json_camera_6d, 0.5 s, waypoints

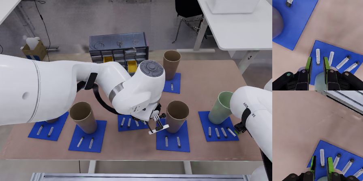R 441 170 682, 4 62 78, -91 35 -23, 23. L 40 125 735, -1 55 83, -90 36 -25, 22. Camera 717, -2 -60 -80
{"right": {"position": [0.441, 0.170, 0.682], "rotation": [0.417, 0.703, -0.577, -0.908, 0.347, -0.233], "gripper": 0.023}, "left": {"position": [0.040, 0.125, 0.735], "rotation": [0.435, 0.754, -0.492, -0.901, 0.357, -0.247], "gripper": 0.022}}

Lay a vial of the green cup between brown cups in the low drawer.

{"right": {"position": [0.441, 0.169, 0.682], "rotation": [0.416, 0.702, -0.577, -0.909, 0.347, -0.232], "gripper": 0.023}, "left": {"position": [0.040, 0.146, 0.768], "rotation": [0.435, 0.754, -0.493, -0.901, 0.358, -0.247], "gripper": 0.022}}
